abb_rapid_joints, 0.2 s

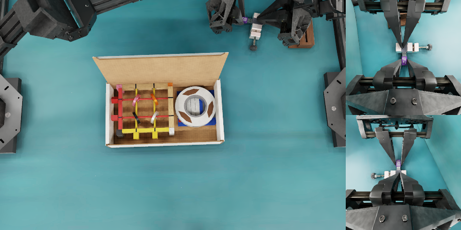R joints -69 8 60 106 40 -152, 240 -233 33, 20 74 -64, 97 -25 0, 0. L joints 28 62 -51 -33 51 56, 248 -179 20, -14 -63 -76, -98 22 0, 14. Camera -166 4 766, 21 0 -98, -2 -100 0
T_ROB_R: MoveAbsJ [-68.6,8.1,59.8,106.0,39.8,-151.6], vmax, fine, tool0;
T_ROB_R: g_MoveTo 0.0;
T_ROB_L: MoveAbsJ [28.0,62.3,-50.8,-33.4,50.8,56.0], vmax, fine, tool0;
T_ROB_L: g_MoveTo 13.8;

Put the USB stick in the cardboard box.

T_ROB_R: MoveAbsJ [-68.5,8.2,59.7,104.9,39.5,-150.7], vmax, fine, tool0;
T_ROB_L: MoveAbsJ [28.7,60.1,-47.9,-33.6,51.3,56.8], vmax, fine, tool0;
T_ROB_L: g_MoveTo 0.0;
